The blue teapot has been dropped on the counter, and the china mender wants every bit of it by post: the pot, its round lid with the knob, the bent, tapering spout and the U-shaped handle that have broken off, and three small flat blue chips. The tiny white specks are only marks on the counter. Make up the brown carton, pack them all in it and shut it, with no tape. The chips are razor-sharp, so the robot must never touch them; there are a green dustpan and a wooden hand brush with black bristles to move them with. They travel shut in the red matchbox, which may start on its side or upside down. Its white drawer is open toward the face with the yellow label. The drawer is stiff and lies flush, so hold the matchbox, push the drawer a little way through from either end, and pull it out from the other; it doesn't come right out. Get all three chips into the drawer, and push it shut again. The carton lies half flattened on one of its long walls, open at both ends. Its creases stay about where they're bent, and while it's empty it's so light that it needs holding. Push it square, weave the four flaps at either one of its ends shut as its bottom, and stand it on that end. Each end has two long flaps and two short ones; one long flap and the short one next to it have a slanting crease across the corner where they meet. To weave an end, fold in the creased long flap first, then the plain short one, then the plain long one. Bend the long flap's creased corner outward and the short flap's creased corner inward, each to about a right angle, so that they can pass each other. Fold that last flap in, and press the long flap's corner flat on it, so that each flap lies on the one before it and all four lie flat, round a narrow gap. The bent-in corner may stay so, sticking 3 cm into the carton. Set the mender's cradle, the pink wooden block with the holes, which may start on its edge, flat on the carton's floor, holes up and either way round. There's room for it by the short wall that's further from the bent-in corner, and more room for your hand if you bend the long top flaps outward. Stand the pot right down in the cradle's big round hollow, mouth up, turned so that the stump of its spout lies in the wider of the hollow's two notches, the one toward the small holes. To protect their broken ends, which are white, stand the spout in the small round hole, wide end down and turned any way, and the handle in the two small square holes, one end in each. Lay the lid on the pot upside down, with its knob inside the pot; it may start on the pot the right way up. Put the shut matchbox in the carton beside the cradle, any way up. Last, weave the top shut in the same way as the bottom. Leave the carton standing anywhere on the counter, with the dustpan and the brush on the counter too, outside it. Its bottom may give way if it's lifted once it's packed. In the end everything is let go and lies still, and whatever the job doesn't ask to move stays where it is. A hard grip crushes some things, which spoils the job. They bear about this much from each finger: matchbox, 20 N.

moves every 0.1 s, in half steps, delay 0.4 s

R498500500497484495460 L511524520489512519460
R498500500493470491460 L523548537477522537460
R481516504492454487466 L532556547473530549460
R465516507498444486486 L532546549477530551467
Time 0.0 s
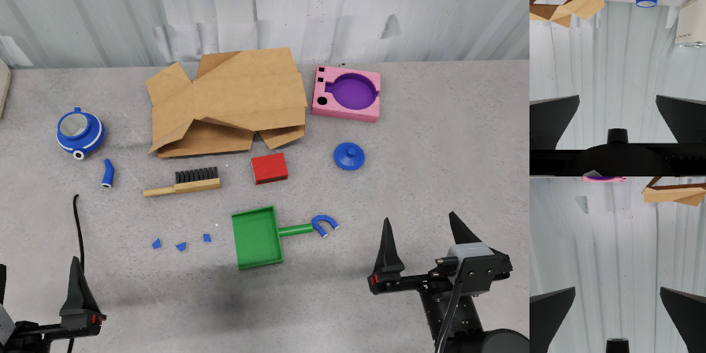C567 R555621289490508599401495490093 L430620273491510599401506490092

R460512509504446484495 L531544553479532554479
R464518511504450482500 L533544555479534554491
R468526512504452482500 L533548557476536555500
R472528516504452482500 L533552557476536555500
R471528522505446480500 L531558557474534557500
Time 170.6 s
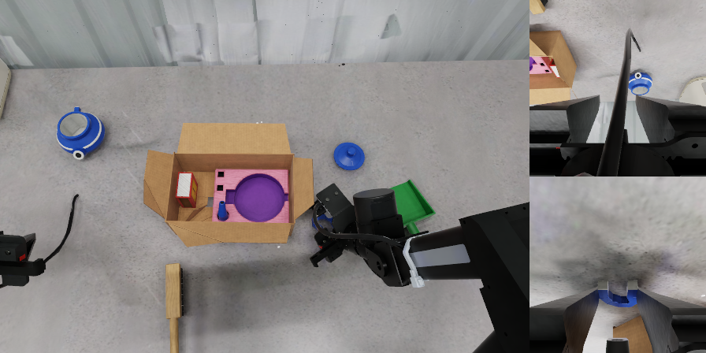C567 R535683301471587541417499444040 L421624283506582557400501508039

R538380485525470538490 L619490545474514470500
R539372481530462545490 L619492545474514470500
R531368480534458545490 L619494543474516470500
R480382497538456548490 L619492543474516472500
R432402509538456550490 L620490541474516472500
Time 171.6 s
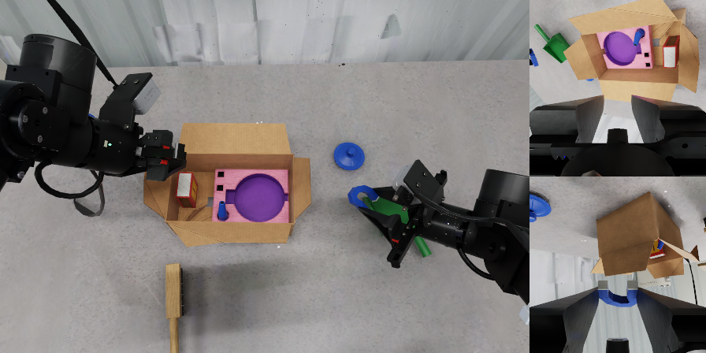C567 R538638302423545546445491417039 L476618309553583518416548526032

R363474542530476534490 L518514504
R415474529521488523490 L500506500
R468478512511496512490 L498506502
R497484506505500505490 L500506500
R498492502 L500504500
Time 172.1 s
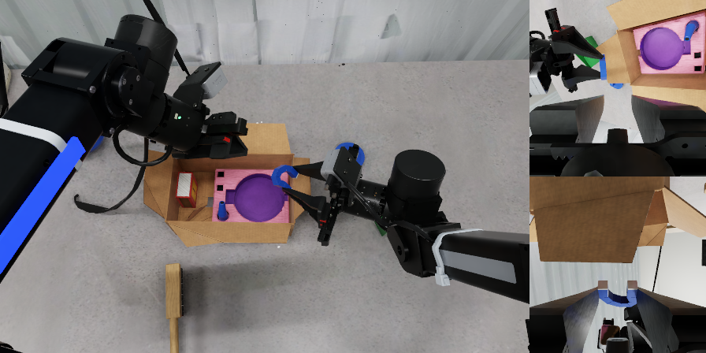C567 R505638311407515533466496406039 L492623313561579507422557527032

R498494500
R498494500
R498496500
R498496498
hold
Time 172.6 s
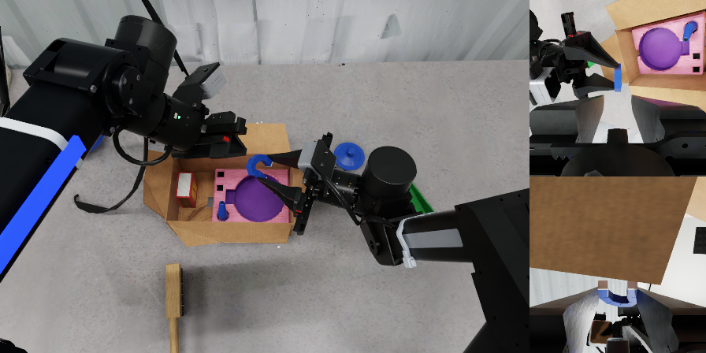C567 R501636313406509533467499406039 L492623313561579507422557526032

hold
hold
L520526503499502496500
L542552506495502491500
L544554504495502493500
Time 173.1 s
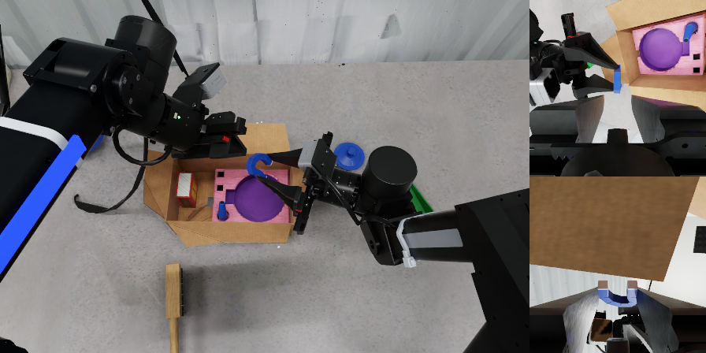C567 R501635313406509533467499406039 L492623313561579507422558526032

L532536502
L516512504
L506504503
L502504498500498500468
L502504498500498500468
L502502498500500500482
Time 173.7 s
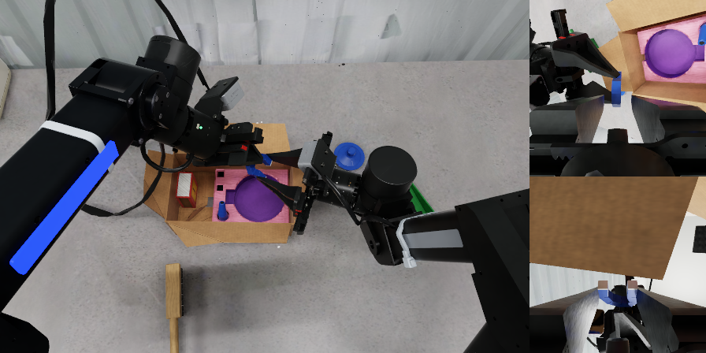C567 R501635313406509532468499405039 L498631314564577504425561526032

L500500502500500502491
L498500502500500502491
L500502500500500502491
hold
hold
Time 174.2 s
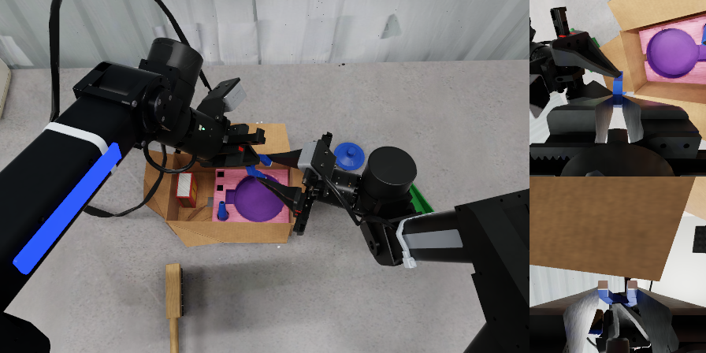C567 R501635313406509532468499405039 L499632314564577504425561525010

hold
hold
R502500502500500500523
R502500500500500500523
R500500500500500500520
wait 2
L500496500
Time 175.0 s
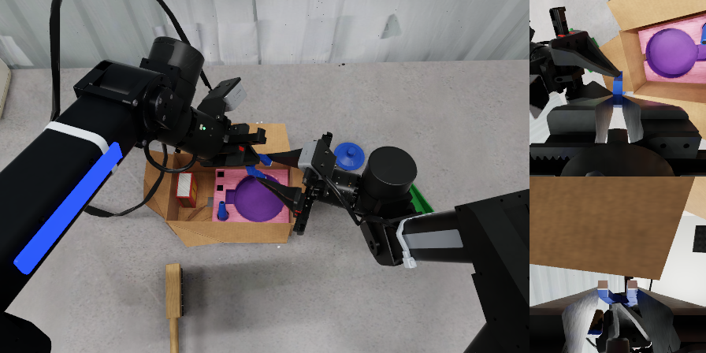C567 R501635313406509532468499405058 L498632314563577504424560525010

hold
R523498495
R546496486
R560496478
R558498474
R533500480
R512502489
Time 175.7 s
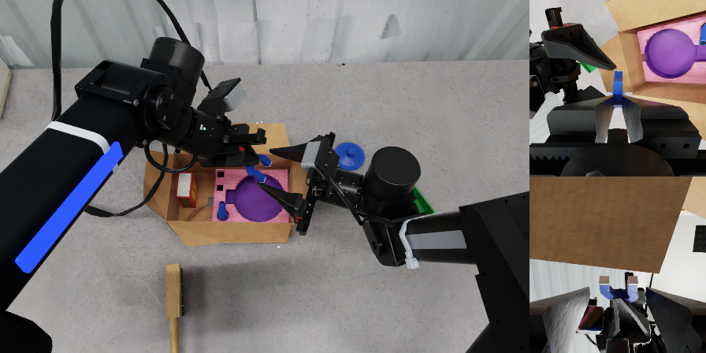C567 R503635313406508533467499406061 L499632314563577504424560525010

R499504494
R499504494
R499504496
R499504496
R499502496
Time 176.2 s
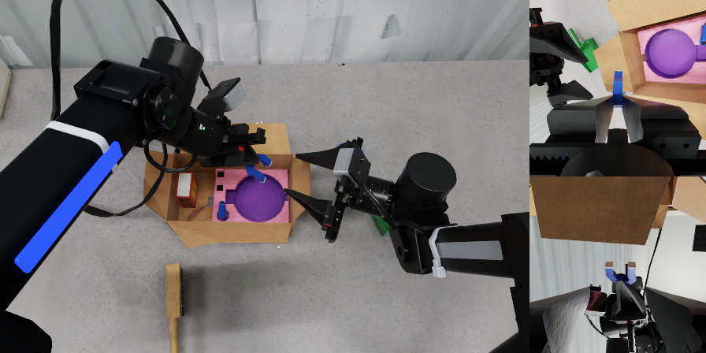C567 R512634310406508533467500406061 L498632314564577504425561525010

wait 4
R535494493487516488500 L478520511505488523491
R570486487475534476500 L454542524510476546491
R595488487466546469500 L437556532513468564491
R597502483460548468500 L433558533513464566491
R598506479458548468500 L437558532513464566491
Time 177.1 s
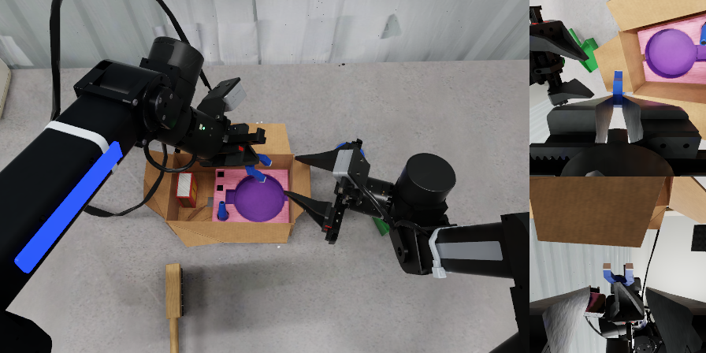C567 R514633308407511534466497406061 L498633314561579505423559525010

R600500479460548466500 L442562528513464566491
R602492480462548467500 L453572522510474548491
R602492478462548467500 L459580521506484527491
R602492476462548467500 L474592515505490511491
R602490476462548467500 L485598510503494506491
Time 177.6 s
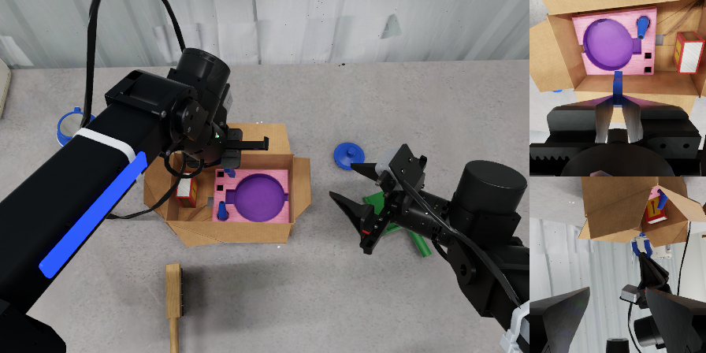C567 R533629305427539556435489424061 L486644320519596521402517509010

R602486476462548467500 L495560507
R603484474462548467500 L497524508
R567490483477532479500 L497500506
R530496490489514490500 L494500503
R508496499 L494500501
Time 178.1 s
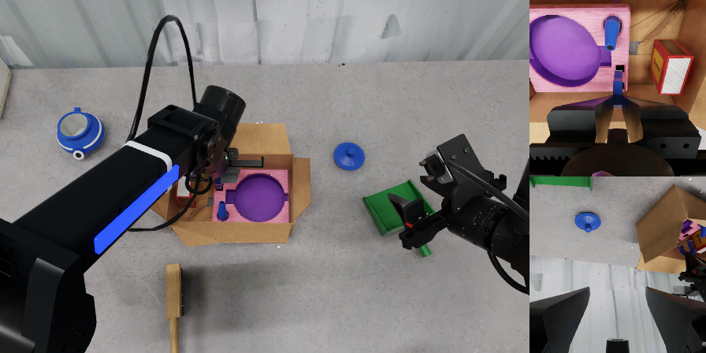C567 R558626300469574560409494460061 L481665322501597524400501502010

R506492503 L494500501
R505492505 L496500501
R505490505
R505492505
R504496503
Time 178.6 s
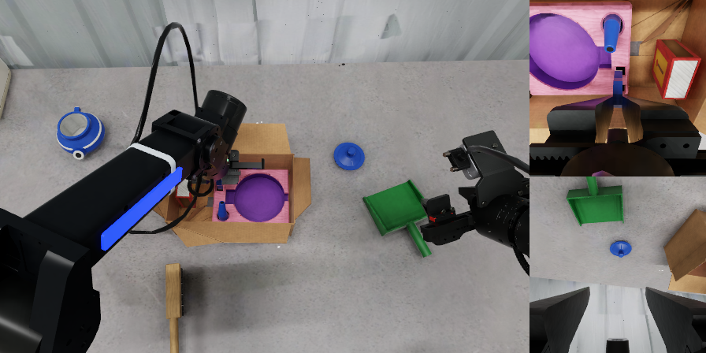C567 R566626297482582554404498472061 L481665323501597525400501502010

hold
hold
hold
L500506500
L500514500
